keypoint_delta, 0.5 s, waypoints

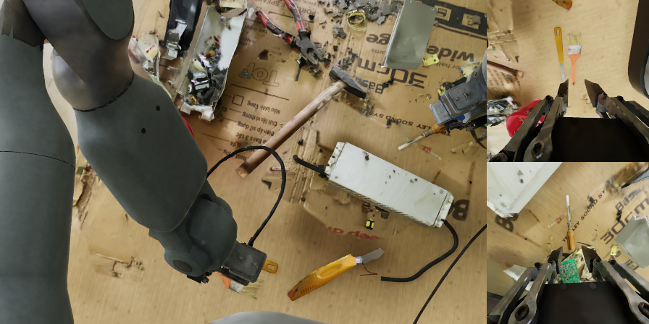R 409 1114 398, 2 100 9, -43 -7 90, 39. L -58 1056 113, -1 100 0, -41 -1 -91, 32. Camera 1192, 0 96 27, 100 0 0

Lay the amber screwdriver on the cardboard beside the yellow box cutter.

R501530503507501496499501502 L500500501497500498501500506
